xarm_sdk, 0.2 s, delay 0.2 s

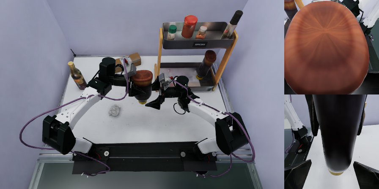R 255 -9 224, -1 100 -4, 100 0 -8, 94. L 267 6 304, -1 -99 -11, -100 1 3, 60. Camera -161 19 949, 51 0 -86, 0 -100 0
right.set_servo_cartesian([254.6, -9.4, 224.0, -115.1, -84.7, 25.4])
right.set_gripper_position(842)
left.set_servo_cartesian([267.4, 6.5, 303.7, 165.6, -83.4, -76.3])
left.set_gripper_position(535)

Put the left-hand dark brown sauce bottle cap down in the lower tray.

right.set_servo_cartesian([265.9, 7.9, 237.5, -109.5, -87.8, 19.0])
right.set_gripper_position(850)
left.set_gripper_position(169)
